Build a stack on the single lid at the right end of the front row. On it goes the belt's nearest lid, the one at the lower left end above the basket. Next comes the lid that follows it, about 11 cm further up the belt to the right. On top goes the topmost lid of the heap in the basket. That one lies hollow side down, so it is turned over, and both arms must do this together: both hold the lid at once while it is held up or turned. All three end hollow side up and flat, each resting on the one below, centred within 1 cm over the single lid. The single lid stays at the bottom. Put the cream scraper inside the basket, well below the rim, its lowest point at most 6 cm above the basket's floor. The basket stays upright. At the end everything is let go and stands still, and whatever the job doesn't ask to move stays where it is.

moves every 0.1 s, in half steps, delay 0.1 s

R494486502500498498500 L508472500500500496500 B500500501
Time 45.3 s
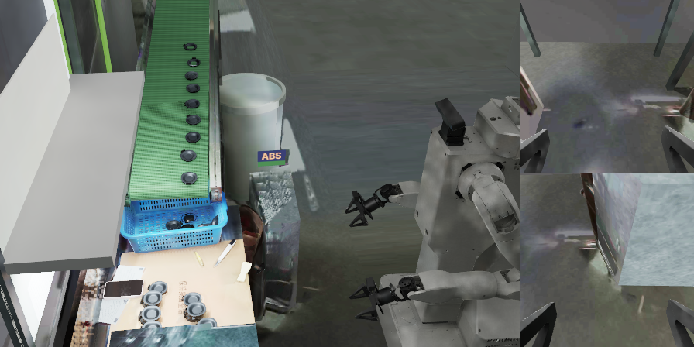C535 R599891725421561494493500600089e748872731 L587896601409541494492497600089e744878617 E500522

R492476498500494496500 L517440513500502492500
R486464501502494496500 L519414513500502492500
R488472499 L513438511e503498482
R490476499500494498500 L514444509500502496500e501500478
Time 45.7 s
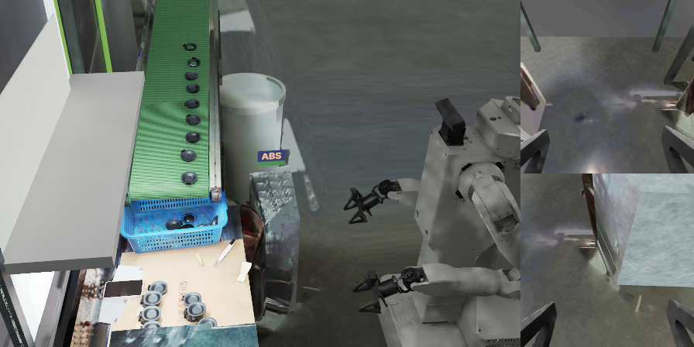C535 R596886726422563494491498600089e745874735 L590885602412546494492497600089e744878617 E500522

R490474497500494496500e471500587 L518438509498504492500
R488468501502494496500 L519418513498504492500
R490474501504492496500e452478674 L511436513
R488468497504490494500e438468683 L509440511500502496500
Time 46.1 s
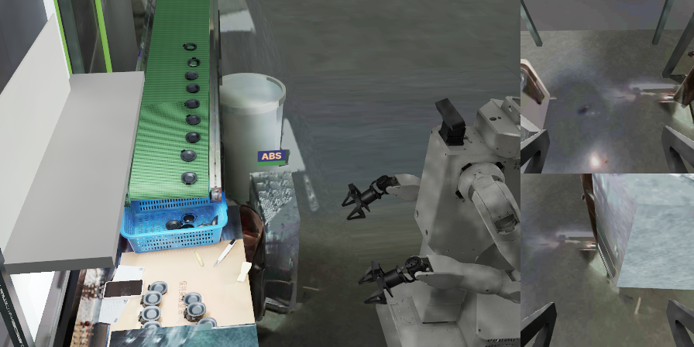C535 R594882726423563493489499599089e739874747 L593874602414551495493499600089e743879612 E500522

R486462499504490494500e421458694 L518436509500502492500
R484456501506488494500e407452691 L518418509500502492500e463474256
R486462501506490494500e419452664 L515430511498504496500e466464246
R482450503506488492500e399444667 L525410513497506488500e434450216
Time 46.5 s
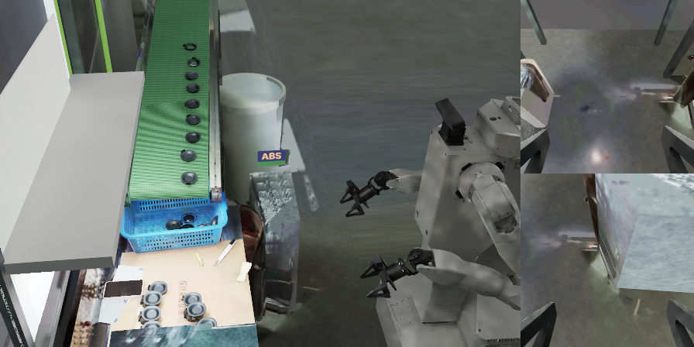C535 R593877726424565491487498599089e731870767 L595868600416554493491499600089e740879601 E500522

R476438505506486492500e380432672 L535380518497506484500e396436200
R470426506508486492500e381412654 L537360516497506482500e389414225
R468418506509484490500e384392636 L541346518497510484500e399394258
R476434505506488492500e411372617 L539368520493508482500e420386309
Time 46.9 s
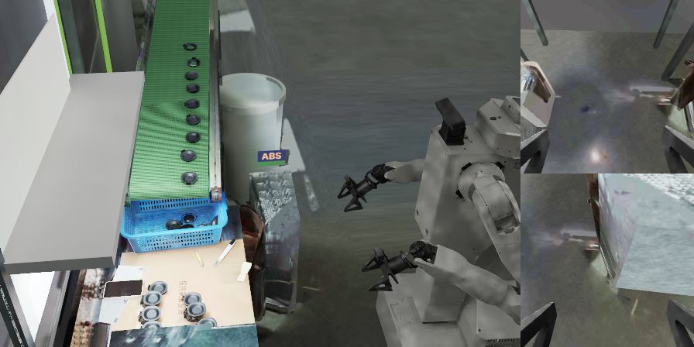C535 R589869727427567488482497598089e718861786 L595856601417555493490497599089e734873580 E500522

R471436508508488492500e418368600 L537374518493508482500e436384348
R473440509508488492500e425372584 L533386518495512488500e452390385
R479458509506492494500e448378565 L523418515493508490500e476406435
R479450509504492496500 L511426513494504494500e490422471
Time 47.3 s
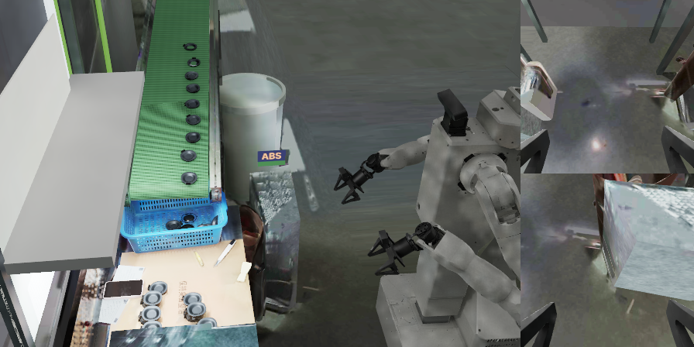C535 R584858727429569487476494597089e706843799 L600838602420560495493500600089e728859563 E500522

R484446505504492492500 L504428508
R482438503504490492500e448388543 L504424508502502502500
R484452501502494498500e455378548 L503446510500500496500
R484452507504492496500e453368553 L503444510
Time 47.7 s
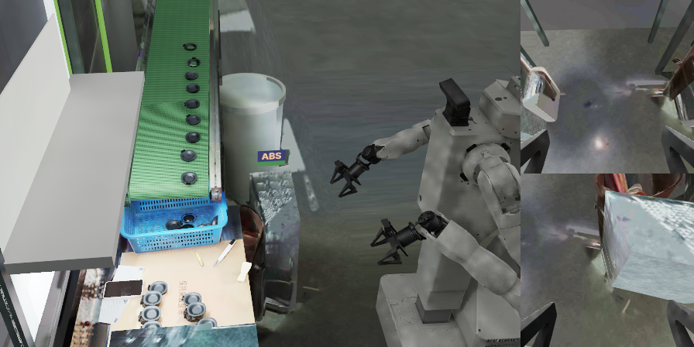C535 R581850727432572485471493596089e698827806 L600829602421560495494500600089e727847560 E500522

R479446513506492492500 L504430506
R473428509504490494500 L504422508
R474428505502490496500e448384531 L504422508502504502500
R490458501502494494500e460380532 L504444508500500498500
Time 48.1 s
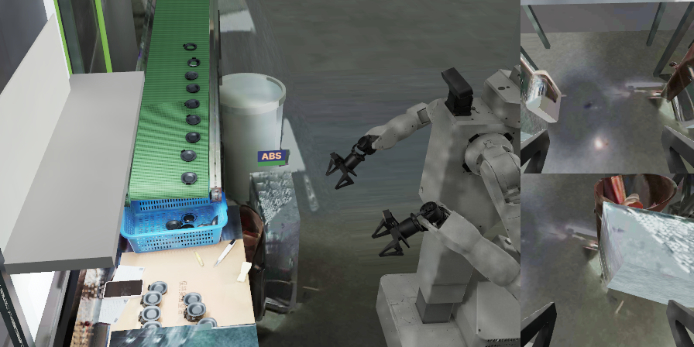C535 R577841729436575483466492594089e690808812 L600819603421561495494500600089e727838560 E500522

R483454509504494496500e458380530 L502442508
R475438511504492496500 L504430508
R473426509504492494500 L503424510502504500500
R484452505502496496500e471406510 L503446510500502496500
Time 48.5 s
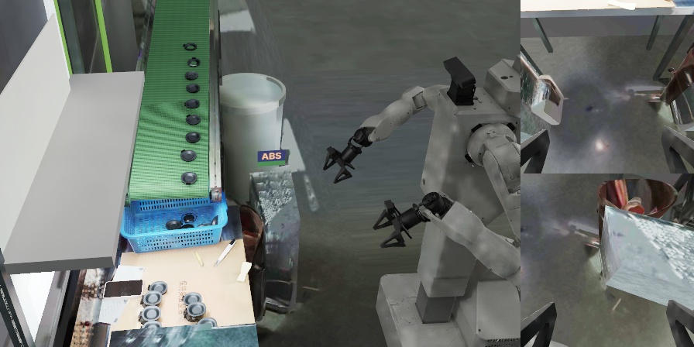C535 R573832731438577483462489592089e683790817 L600809603421561495494499600089e727828561 E500522

R488456501500494496500e469398514 L503444510
R486446507504492492500 L502430506
R467420514506492496500 L504422508
R468422506502492496500e464406506 L504422508500502502500
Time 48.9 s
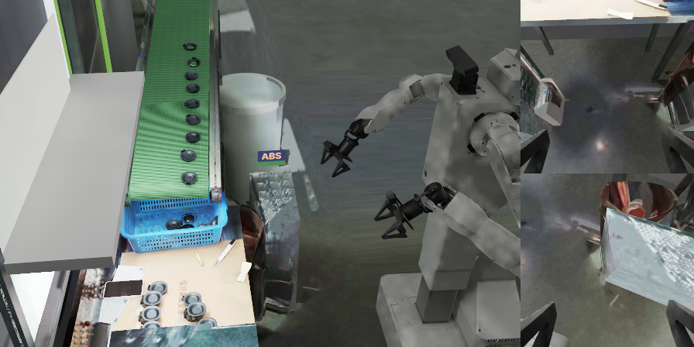C535 R569824732441579482457488590089e678776818 L600799603421561496494500600089e727818560 E500522

R488456501500494496500e474408507 L504444508498500498500
R488454503502494494500e474410507 L504440508
R473436515504494496500 L504430508
R467420510504492496500 L504424508502502500500
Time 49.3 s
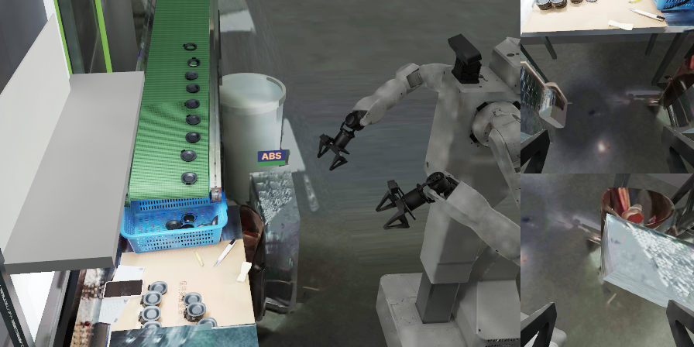C535 R567817731446581480452490587089e673764818 L600788602420560494493501600089e727808560 E500522

R480448507 L503446510500500496500
R486454503502496494500e478422501 L503444510
R490452497500492492500e472414500 L504430508
R482436501503490490500e468410502 L503424510
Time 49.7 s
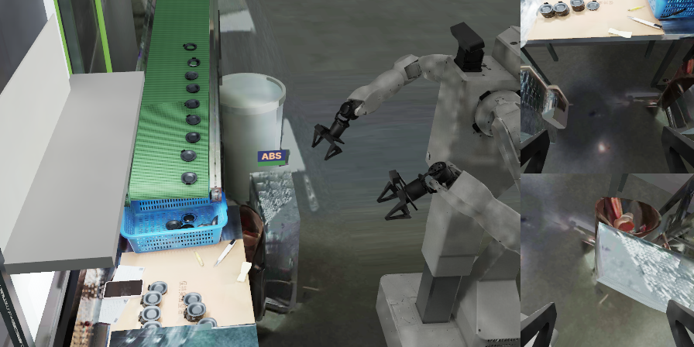C535 R565811731450584479448490585089e669753818 L600779602420560494493501600089e727798560 E500522

R457410514504492498500 L504422508502504500500
R467434514 L503444510500500496500
R484450507502496496500 L504440508
R494458502503492490500e476420499 L504430508
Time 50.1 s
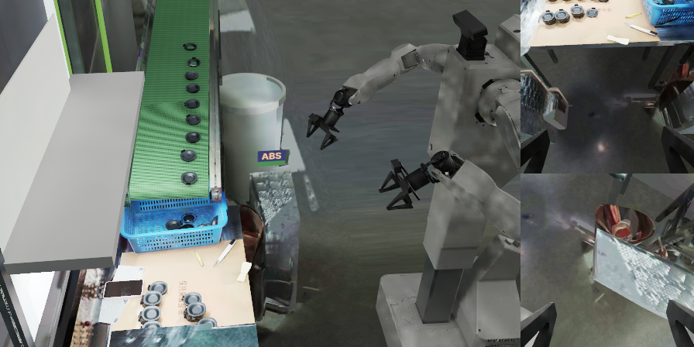C535 R557796735449584480446486583089e664741818 L600768602420560494493501600089e727788560 E500522

R486444499503490490500e468414498 L503424510
R466420506502490494500e464410498 L504422508502504502500
R465434510 L503444510500500496500
R471440510504496498500 L504440508
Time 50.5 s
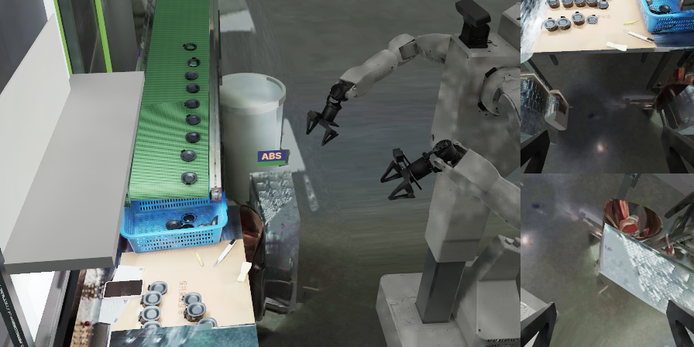C535 R553787735453586479441487579089e660730817 L600758602420560495494500600089e727778560 E500522

R482446505504494494495 L504430508
R486444497503490490495e470418494 L504424508500504500500
R486454495500494494500e474418497 L503446510498500496500
R476440505500494498500e474416497 L504444508
